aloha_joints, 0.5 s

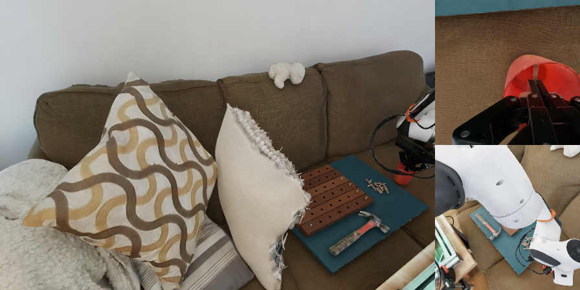R joints -38 76 -10 -79 21 153 31, 436 -483 70, -1 0 -100, 100 -1 -1, 4. Camera 1 733 880, 70 -37 -60, -43 -90 5
[-0.658, 1.319, -0.182, -1.383, 0.372, 2.666, 0.534, 0.04]

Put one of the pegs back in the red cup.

[-0.664, 1.321, -0.173, -1.383, 0.372, 2.681, 0.534, 0.00]
